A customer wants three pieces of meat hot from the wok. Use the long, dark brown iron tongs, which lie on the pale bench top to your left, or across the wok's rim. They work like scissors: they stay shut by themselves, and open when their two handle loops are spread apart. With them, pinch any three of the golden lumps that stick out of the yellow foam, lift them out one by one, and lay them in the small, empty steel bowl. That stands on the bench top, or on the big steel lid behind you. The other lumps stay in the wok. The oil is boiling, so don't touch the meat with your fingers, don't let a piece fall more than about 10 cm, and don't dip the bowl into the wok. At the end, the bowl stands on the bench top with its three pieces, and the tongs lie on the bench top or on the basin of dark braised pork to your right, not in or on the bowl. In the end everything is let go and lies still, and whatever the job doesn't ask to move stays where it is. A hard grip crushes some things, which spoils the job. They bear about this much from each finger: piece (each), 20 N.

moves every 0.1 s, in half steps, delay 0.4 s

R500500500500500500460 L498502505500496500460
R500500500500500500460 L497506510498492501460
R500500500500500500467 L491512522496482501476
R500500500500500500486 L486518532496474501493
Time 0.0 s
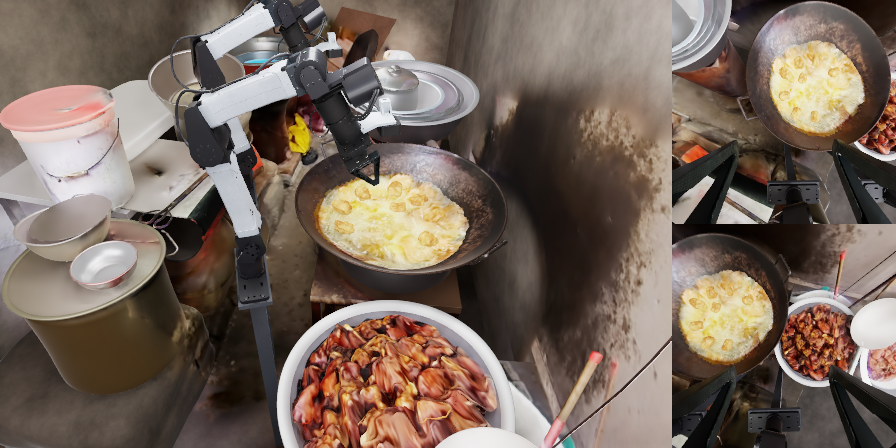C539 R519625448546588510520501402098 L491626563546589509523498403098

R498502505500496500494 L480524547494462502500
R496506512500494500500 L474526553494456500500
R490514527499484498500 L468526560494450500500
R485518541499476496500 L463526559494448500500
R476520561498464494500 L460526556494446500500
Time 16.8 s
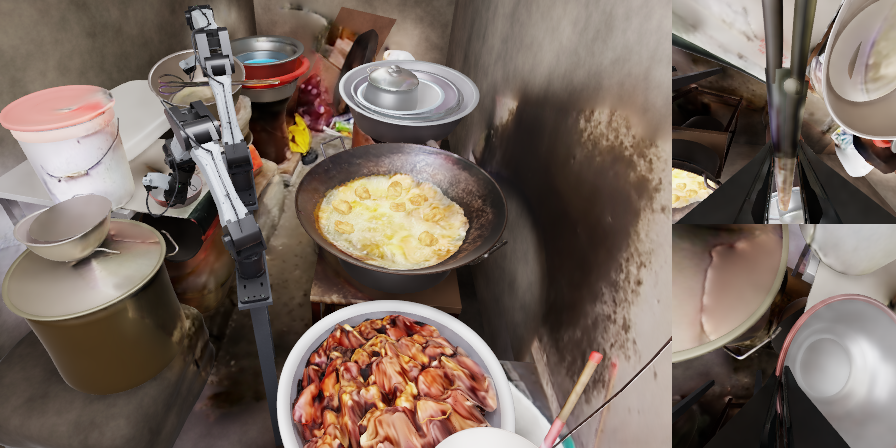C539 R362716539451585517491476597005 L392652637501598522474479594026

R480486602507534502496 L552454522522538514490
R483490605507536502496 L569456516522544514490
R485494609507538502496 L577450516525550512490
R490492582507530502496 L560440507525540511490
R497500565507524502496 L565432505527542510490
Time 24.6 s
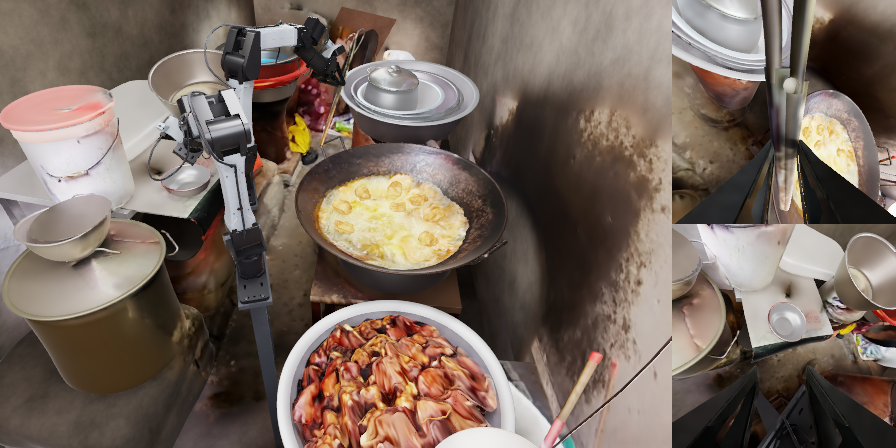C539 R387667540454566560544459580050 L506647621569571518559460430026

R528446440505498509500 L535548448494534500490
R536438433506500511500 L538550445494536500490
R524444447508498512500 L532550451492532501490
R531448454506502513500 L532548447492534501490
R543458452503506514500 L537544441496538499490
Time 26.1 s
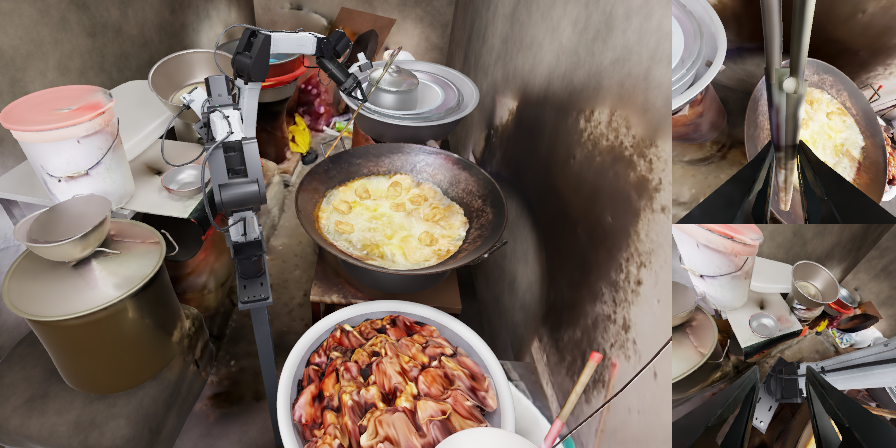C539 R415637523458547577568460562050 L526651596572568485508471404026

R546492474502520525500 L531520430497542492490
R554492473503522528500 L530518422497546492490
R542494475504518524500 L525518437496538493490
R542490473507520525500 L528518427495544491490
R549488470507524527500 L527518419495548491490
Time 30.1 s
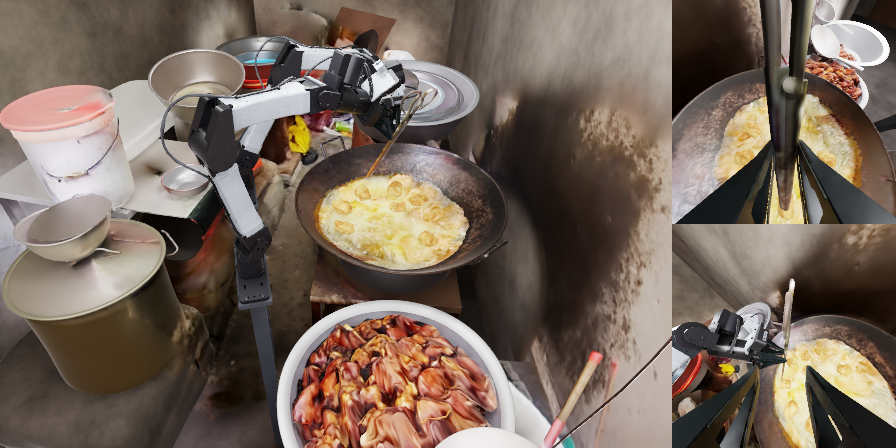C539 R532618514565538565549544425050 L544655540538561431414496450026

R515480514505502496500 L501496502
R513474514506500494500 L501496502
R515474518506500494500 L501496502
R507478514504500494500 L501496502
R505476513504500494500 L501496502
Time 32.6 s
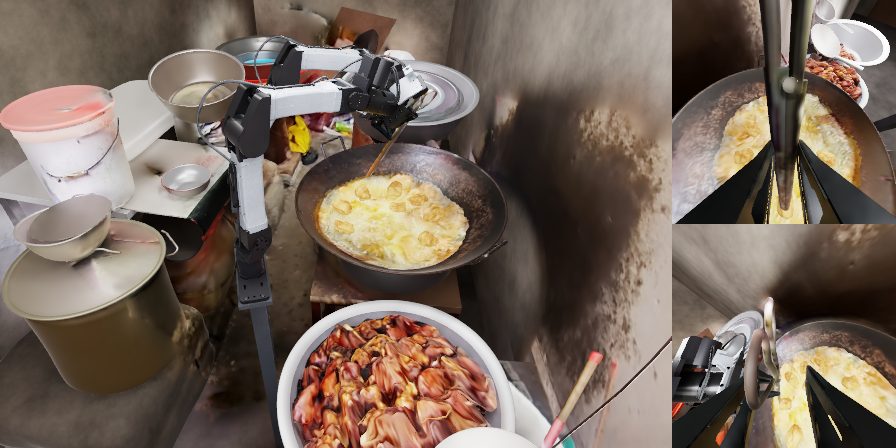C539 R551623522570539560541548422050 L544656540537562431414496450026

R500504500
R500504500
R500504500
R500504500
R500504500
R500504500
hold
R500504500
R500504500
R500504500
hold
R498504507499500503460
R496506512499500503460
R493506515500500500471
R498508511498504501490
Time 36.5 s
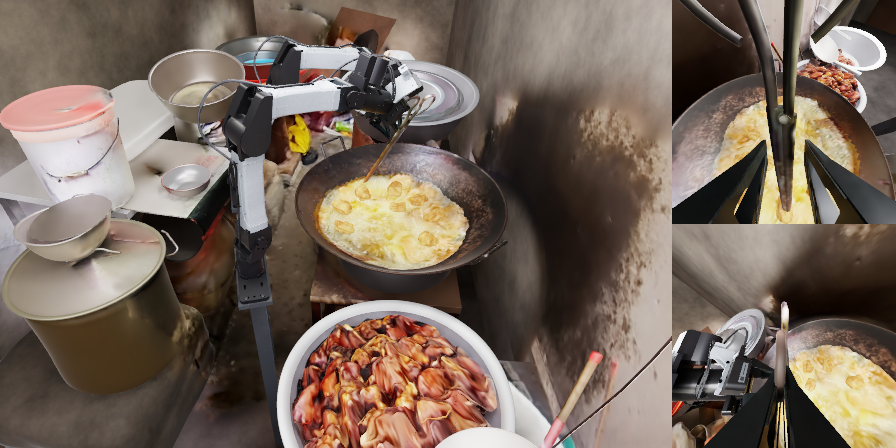C539 R549624526569540560541547422006 L544653540538559429414495449040

R497442491511502490495 L525454523484500484500
R499456492508502493495 L539450503475500483500
R502478495 L547456495466500486500
R506492498 L552466493463498491500
R506500498 L551472489461498498500
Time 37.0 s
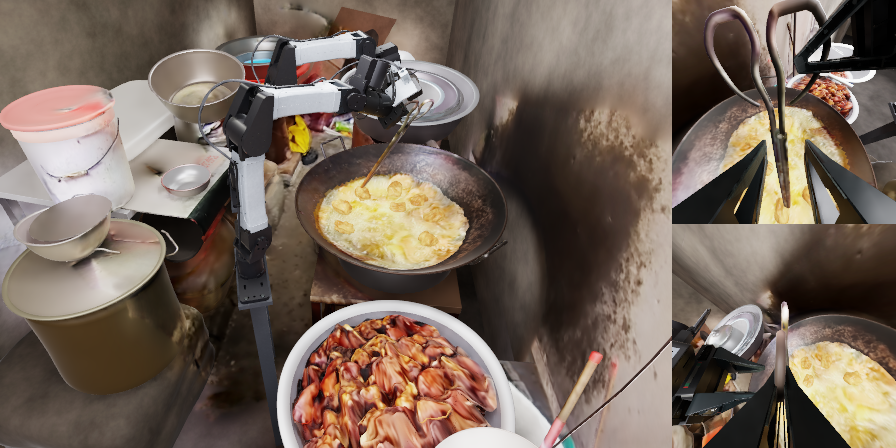C539 R548627526568542560541546421006 L542640540541553426414496450040

R504500501 L540494493467496509500
L525514493473496520500
L515532501483494525500
R501506502 L514544510493492522500
R501508502 L518552515500492517500
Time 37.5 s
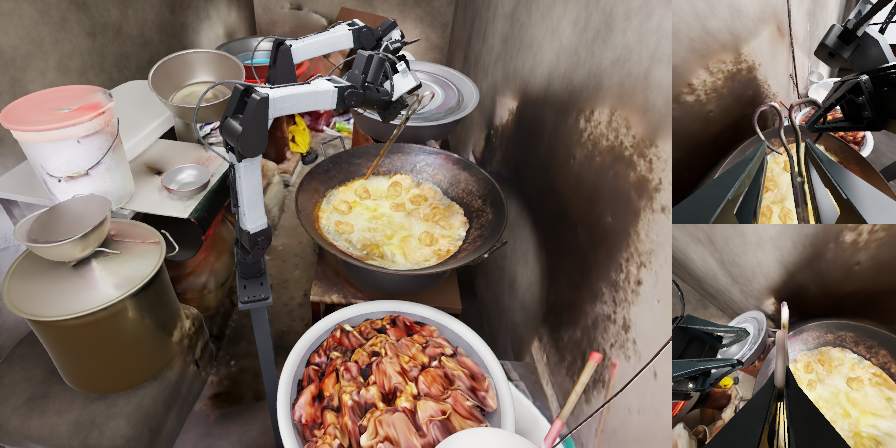C539 R548622525570538561542547423006 L550615537549522416413509452040

R501508502 L520558516505490513500
R501506502 L523560518506490513500
R501506502 L523560518508490512500
R503506501 L523552518510490509500
R501506502 L522548516509492508500
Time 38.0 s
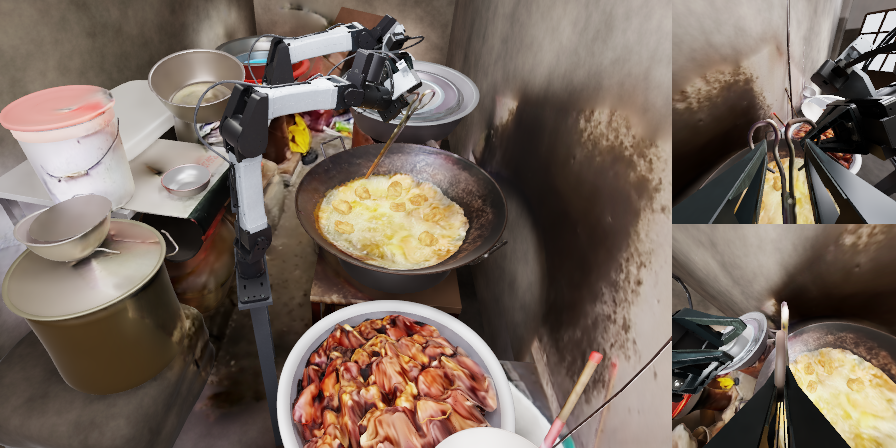C539 R548621525570537561542548423006 L550611534546514412412499453040

R501506502 L519542512506494506500
R501506502 L516536509504496505500
R503506501 L510524505
R503506501 L505508502
R501506502
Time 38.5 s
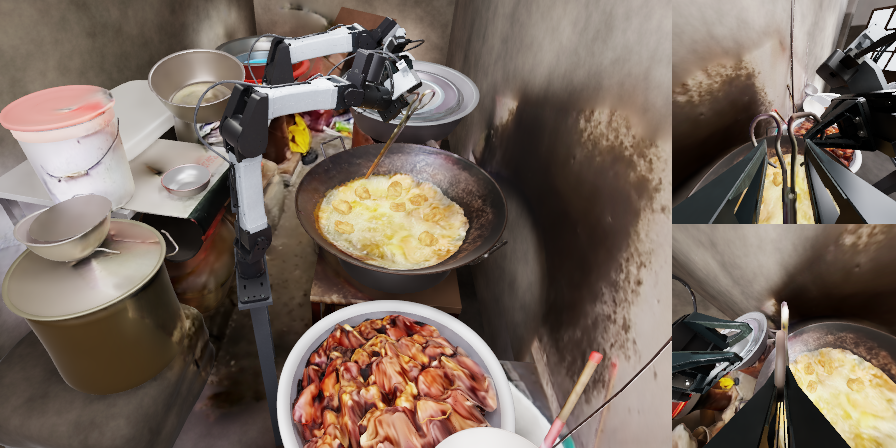C539 R548621525570537561542548423006 L551614535548517414413497451040

R501506502 L500496500
R501506502 L500496500
L499496498
L499496498
hold
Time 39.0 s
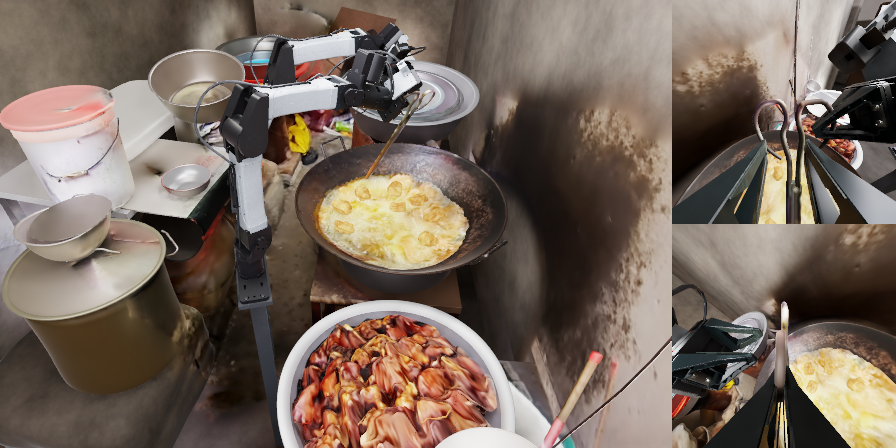C539 R548621525570537561542548423006 L552618536549520415414496449040

hold
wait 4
L501500496498502501483
L502502493498502501483
L508508487498500501492
L512516479
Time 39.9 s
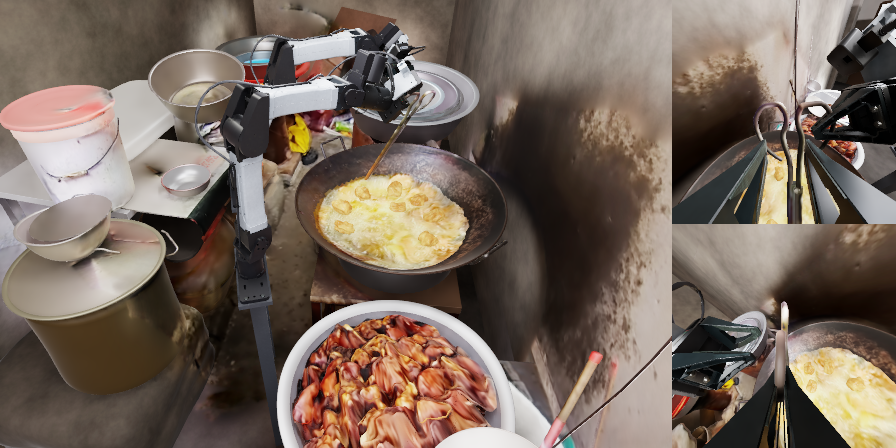C539 R548621525570538561542548423006 L552618536549520415414496449040

L510520469496500508500
L507510466498498507500
L509500470499496504500
L507498472500496506500
L507492470502494506500
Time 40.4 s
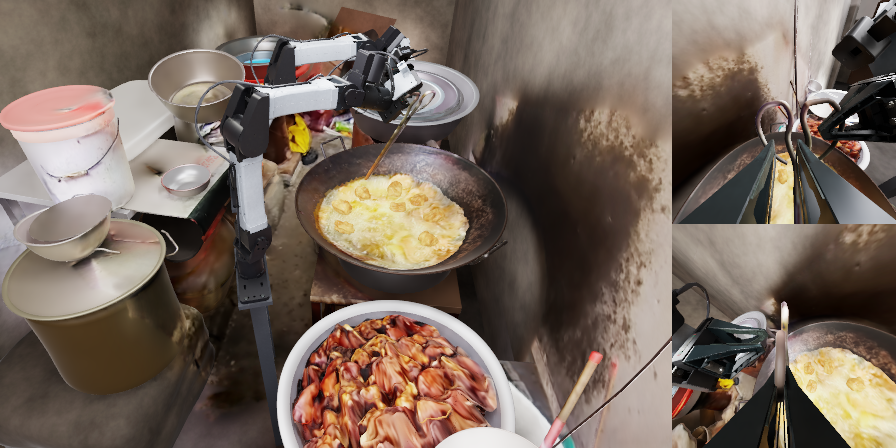C539 R548621525570538561542548423006 L555621535549518415413499450024

L507492472503494503500
L506494479503494503500
L504494486503494501500
L504494488503494501500
L504498486501494502500
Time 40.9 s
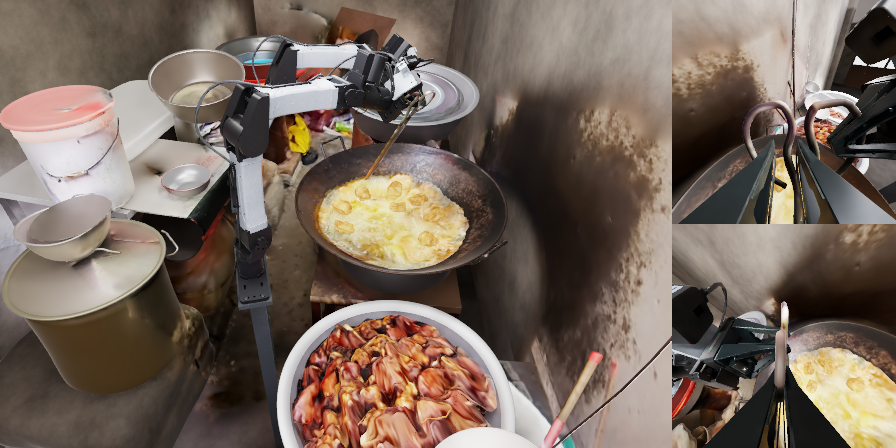C539 R548621525570538561542548423006 L558624528547517414413497452024

L505498484503494501500
R496496501 L502500487503494503500
R495494504 L502498487503494503500
R495494504 L503500484503494503500
R496494506 L504500486503494503500
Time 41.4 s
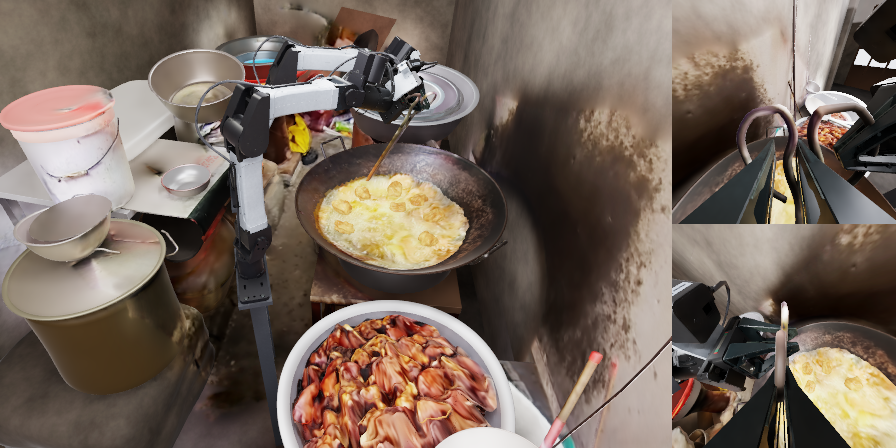C539 R549622524571538559540547421006 L560625525547517414413497452024

R494494506 L500500487503494503500
R492494507 L501500489503496503500
R492494509 L499500490503496503500
R492496507 L499500490503496503500
R492496507 L499500490503496503500
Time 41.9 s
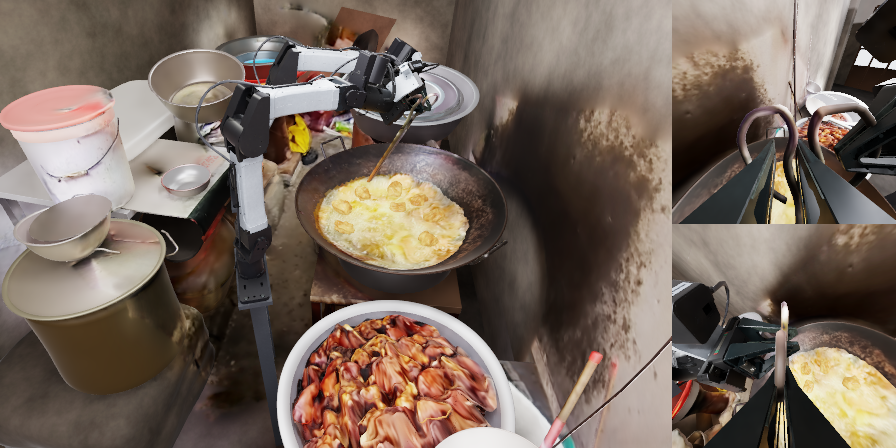C539 R550622523571539558539547421006 L561625524548517414413497451023

R494496506 L499500490503496503500
R494496506 L499500492
R494496506 L497500492
R494496506 L497500492
R494496506 L496500493
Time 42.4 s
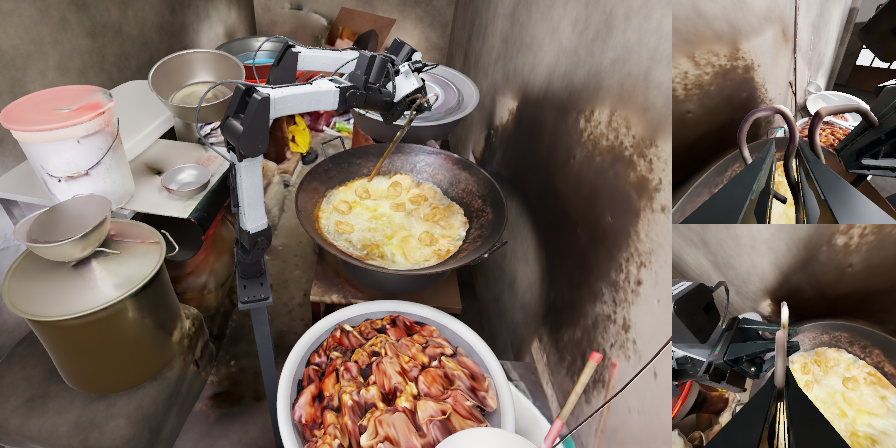C539 R550622523571539558539547421006 L561625524548517414413497450023

R494496506 L496500493
R494496506 L497500492
R495496504 L497500492
R495496504 L497500492
R493496504502498499495 L497498492499504503540
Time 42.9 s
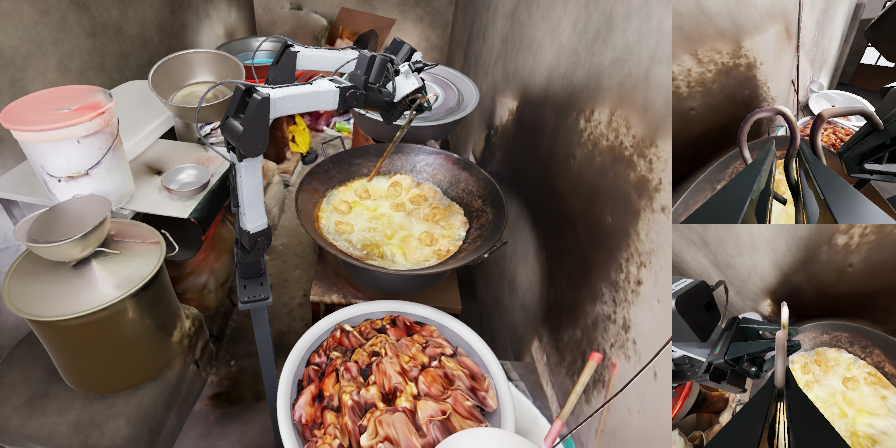C539 R550622523571539559539547421006 L561626524551519416415497448023

R493498504503500497495 L499498492498506505540
R491492503506504492495 L497484480491518505524
R494488496507510485495 L498470456484532503505
R489492491506512481495 L497474454482532504500
R483500493506514481495 L496486457481526506500
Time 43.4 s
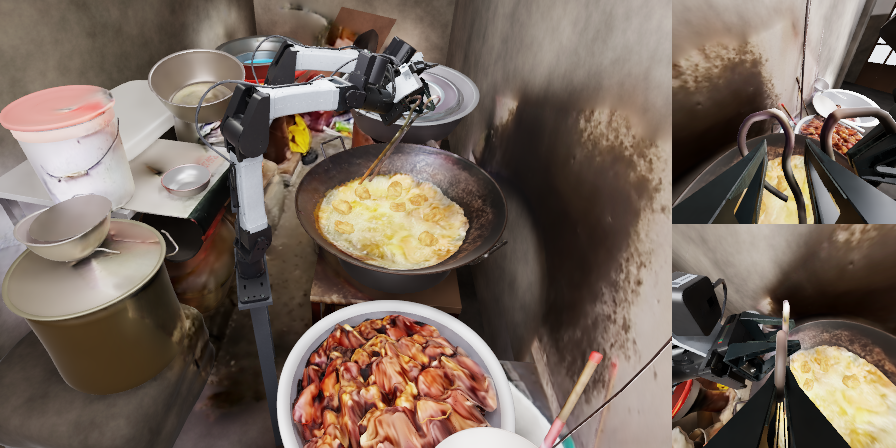C539 R549623524570540559540547421006 L563627527555523420418494443050

R475504502506510481495 L492494471484518503500
R471502508506504479495 L490500484487510500500
R472500512502498482495 L489502491489506499500
R470500517500492487495 L485506499491500503500
R469490521500490487495 L485496505492498501500
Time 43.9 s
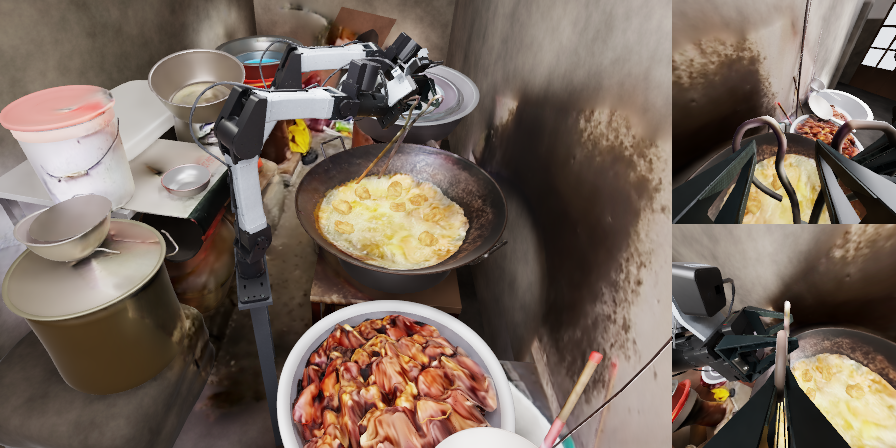C539 R548623523577529557541547422006 L563624526550523416416490447062

R468482524502488487495 L484490510494498500500
R471480520502490489495 L487488505494498502500
R473484520502488489495 L491490503492498503500
R475486519501488489495 L491494505492498501500
R475486519501488491495 L493496504493498504500
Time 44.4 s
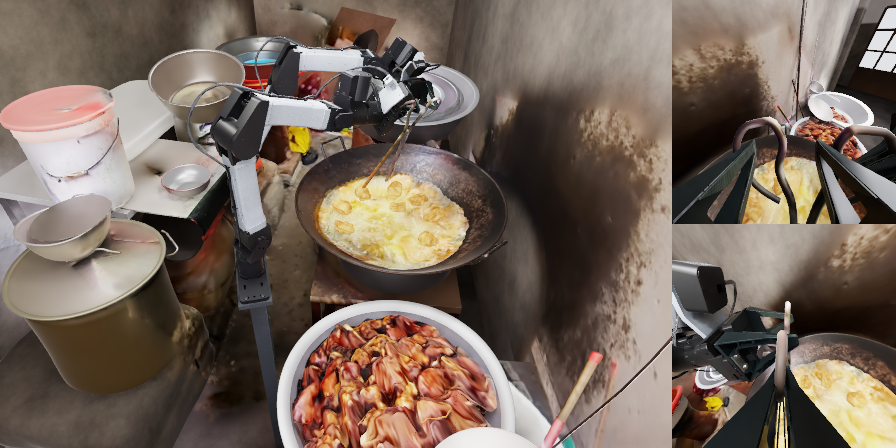C539 R546626524580522556543544421006 L562626526551519416415493448062

R477486519502490493495 L492496503494500506500
R478486516502490495495 L496494499496502506500
R478486516502492495495 L496496499496502506500
R478486516502492495495 L496494499495502504500
R480484515502492495495 L497492497
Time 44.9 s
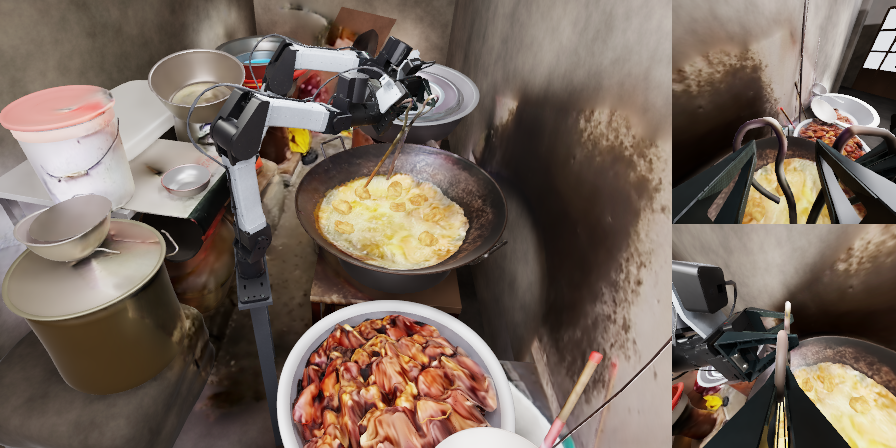C539 R545626525579519558546543422006 L561625528553516417416496446062

R480482515502492495495 L497492497495502504500
R480482515502492495495 L497492497495502504500
R477486514502492495495 L494498496495502504506
R477492512503492497495 L492502496496502506506
R472502510504490501495 L487516492497502510505
R469510508505490502495 L482524489499504509500
R467524507506490504495 L479536488499504509500
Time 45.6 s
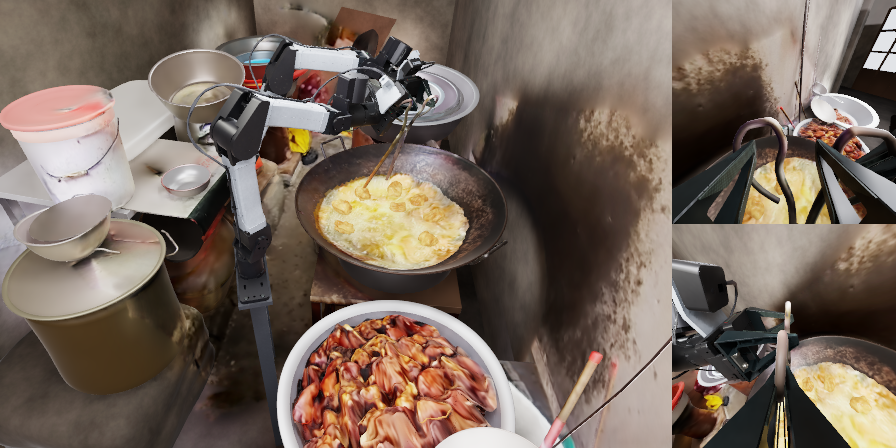C539 R545626525579520558547543423006 L561625528553517417417494445063

R469532508506492504495 L481544488498504507500
R472538512506492504495 L484552491498504505500
R475540513507494502495 L487552494497506503500
R479524513506494500495 L492534494498506501500
R481524519504494501495 L492532501
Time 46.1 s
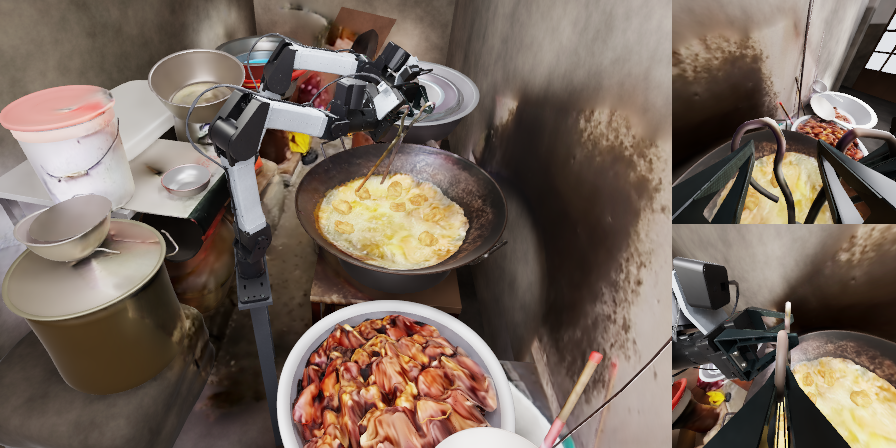C539 R543632525577522560547544423006 L559631528554520418418490444066

R483526525504494501495 L493534504
R482530527504494501495 L492538509
R483528529504494501495 L493536511
R483524529503494501495 L492530509
R484520527 L494528508
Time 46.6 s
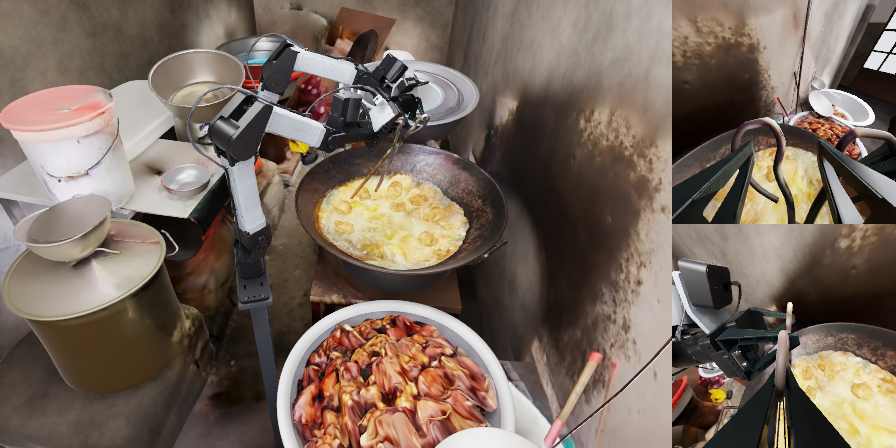C539 R541639525577522560547545424006 L557639528552521417418488445066

R484520527 L494528506
R485518524 L495524504
R485518524 L495526504
R485518524 L495526504
R487518524 L495526504
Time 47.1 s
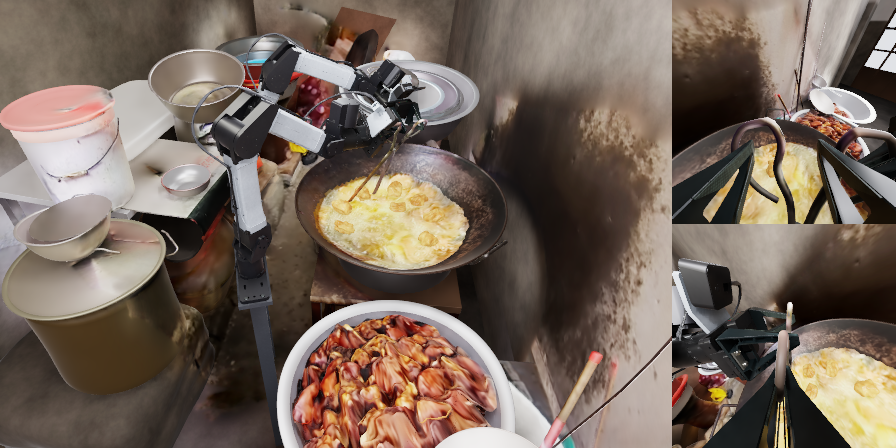C539 R539643527577521561547546425006 L555644530553522418418488444066

R487518524 L497526503
R486518522501494502495 L497526503
R486518522501494504495 L496526501
R488518521501494504495 L496526501
R488518521501494504495 L496526501
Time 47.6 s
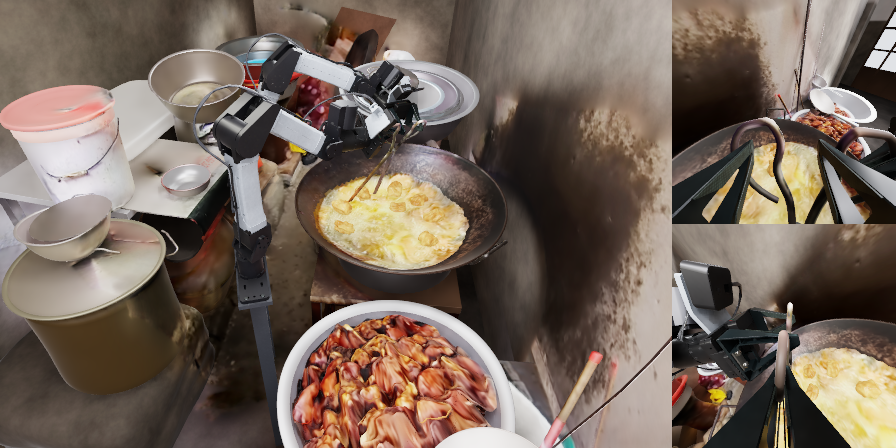C539 R539644527577520561547546425006 L555644530553521418418489444067

R488518521501494504495 L496526501
R488518521501494504495 L496526501
R493516517499494504495 L496520499496502506460
R498512511498492507495 L494516496494500508460
R508512499496492514495 L501500497498498505477
R518510485493492517495 L505486509497496503495
R519508483495494516495 L506482513
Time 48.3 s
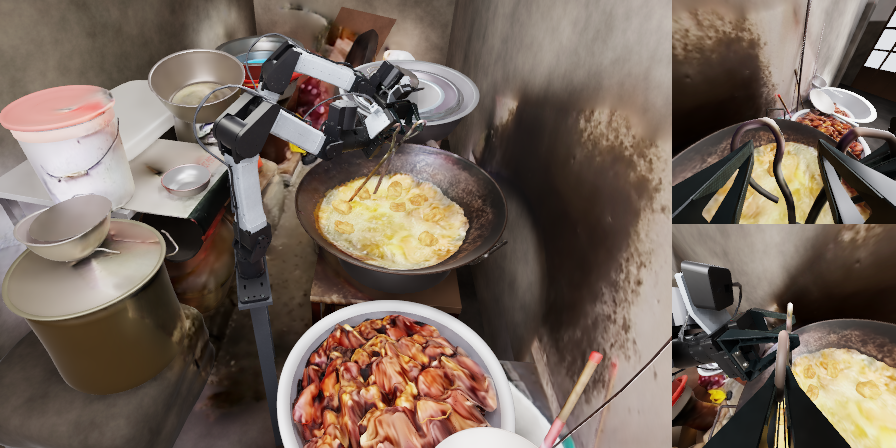C539 R539644527577520561547546425006 L555644530553521418418489444067

R519506481498498513495 L504478511499498498500
R518500483499504509495 L502472512
R518494483499506509495 L502464512
R516466484498508507495 L503436509498500494500
R518438483500508506495 L504410507497502492500
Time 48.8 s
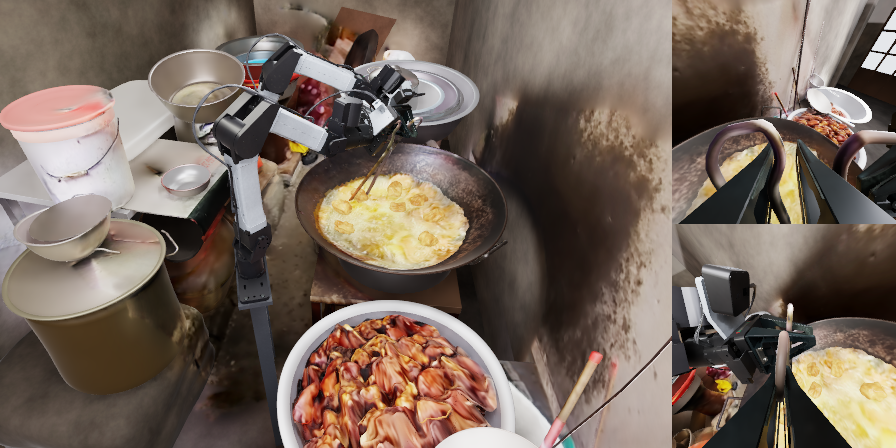C539 R539643529571522566552546428006 L554646527551522417418485445024

R517408482503510503495 L506378506498502488500
R521382480506512498495 L510352505500502481500
R529390473507518496495 L507364508499502479500
R528408471506518494495 L504384507501502478500
R526442472505518496495 L501418508500504481500
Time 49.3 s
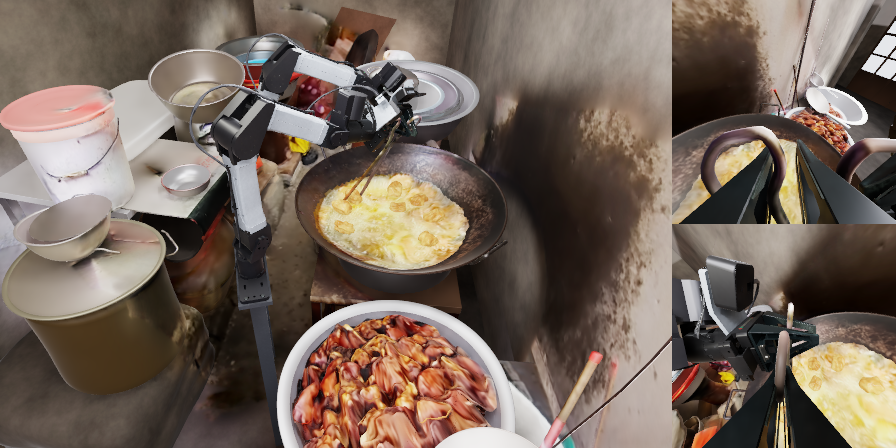C539 R538640529567529569553547429006 L554644526550526417420479444023

R524462473504516499495 L500442506500504483500
R524474473504518499495 L500454506499504485500
R524476473504516499495 L498456507499504485500
R524476473504516499495 L499456509499504485500
R524476473504516499495 L499456509499504485500
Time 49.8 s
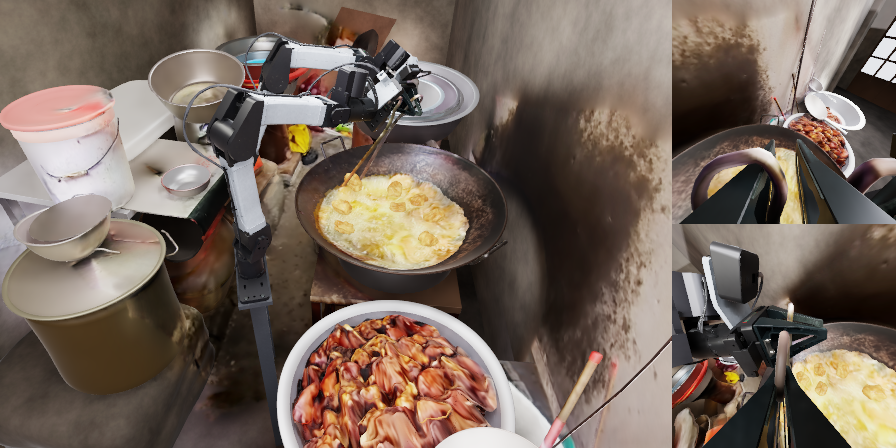C539 R538626530566527570554547430006 L556629526551524418419480444023

R524480473504516499495 L498462507499504485500
R519490476503516501495 L498474507498504488500
R518498479501514504495 L498482507499504492500
R516500480501514504495 L498486505499502492500
R515502482501512504495 L497488503501502491500
